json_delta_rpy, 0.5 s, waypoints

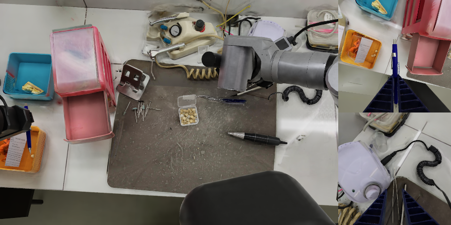R 450 -303 73, 18 -58 -80, -95 -30 0, 32. L 373 345 247, 16 -16 -97, 11 -98 17, 9. Camera 135 57 1072, 24 -5 -97, -21 -98 0

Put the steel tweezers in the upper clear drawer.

{"right": {"position": {"x": 0.0, "y": 0.0, "z": -0.3}, "rotation": {"roll": 0.1, "pitch": 0.1, "yaw": 0.0}}, "left": {"position": {"x": -9.6, "y": -152.2, "z": -17.4}, "rotation": {"roll": -7.3, "pitch": -0.3, "yaw": 3.8}, "grip": 0.00}}
